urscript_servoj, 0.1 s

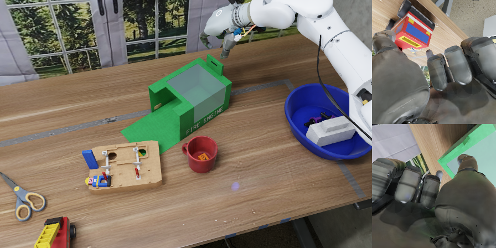R joints 8 -38 -44 -55 -50 39 34, 747 -242 222, 22 -24 -95, -90 -42 -10, 40, tips -60 -137 234, -56 -186 236, -23 -142 136, -2 -144 133, 17 -151 126. L joints 114 6 11 -147 43 48 23, 296 306 73, 52 -18 -84, 18 98 -10, 67, tips -86 125 221, -87 204 222, -45 148 126, -24 150 123, -4 157 116. Camera 39 67 852, 59 -17 -79, -28 -96 0
servoj([0.1312, -0.6563, -0.7684, -0.9630, -0.8764, 0.6815, 0.5892]) # right
rq_move(147) # right
set_thumb([-0.060, -0.137, 0.234]) # right
set_index([-0.056, -0.186, 0.236]) # right
set_middle([-0.023, -0.142, 0.136]) # right
set_ring([-0.002, -0.144, 0.133]) # right
set_little([0.017, -0.151, 0.126]) # right
servoj([1.9846, 0.1036, 0.1954, -2.5590, 0.7461, 0.8347, 0.3974]) # left
rq_move(75) # left
set_thumb([-0.086, 0.125, 0.221]) # left
set_index([-0.087, 0.204, 0.222]) # left
set_middle([-0.045, 0.148, 0.126]) # left
set_ring([-0.024, 0.150, 0.123]) # left
set_little([-0.004, 0.157, 0.116]) # left

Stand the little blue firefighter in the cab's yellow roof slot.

rq_move(141) # right
set_thumb([-0.060, -0.138, 0.234]) # right
set_middle([-0.023, -0.143, 0.136]) # right
servoj([2.0342, 0.2165, 0.1702, -2.6960, 0.8165, 0.8948, 0.2817]) # left
rq_move(67) # left
